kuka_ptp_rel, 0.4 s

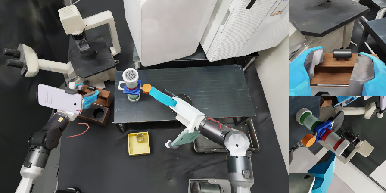R joints -5 58 -50 67 56 -68, 340 -107 291, 66 68 -33, -24 60 76, 76. L joints -8 71 -55 -16 23 159, 429 189 162, 83 -28 -49, -32 -95 0, 55. Camera 57 -44 910, 40 -2 -92, -5 -100 0

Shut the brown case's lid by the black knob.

R: GRIP(76.4)
L: PTP_REL {A1 -0.44, A2 1.69, A3 -0.57, A4 0.70, A5 -0.91, A6 -0.53}
L: GRIP(49.2)
